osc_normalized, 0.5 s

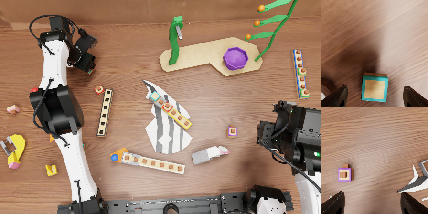R 212 -295 175, 48 -9 -87, -18 -98 0, 57. L 555 315 48, 25 -15 -96, -52 -85 -1, 57. Camera 44 46 888, 34 -2 -94, -6 -100 0

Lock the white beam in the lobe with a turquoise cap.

[0.000, 0.000, 0.000, 0.000, 0.000, 0.000, -0.21, -0.001, 0.007, -0.013, -0.004, 0.002, 0.006, -0.19]
